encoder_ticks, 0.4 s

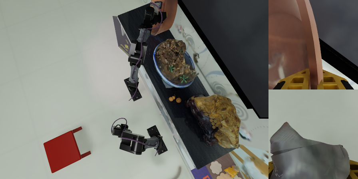R joints 144 124 36 13 0 0, -243 -53 -138, -22 15 -96, 59 80 0, 61. L joints 50 108 81 19 39 -29, 432 585 280, 98 19 -11, 22 -80 56, 4. Camera -92 4 1055, 9 20 -98, 91 -42 0
3682,3462,2463,2197,2048,2050,61,2618,3281,2972,2268,2489,1714,4

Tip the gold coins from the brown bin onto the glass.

3682,3462,2463,2197,2048,2050,58,2623,3275,2916,2405,2518,1621,0
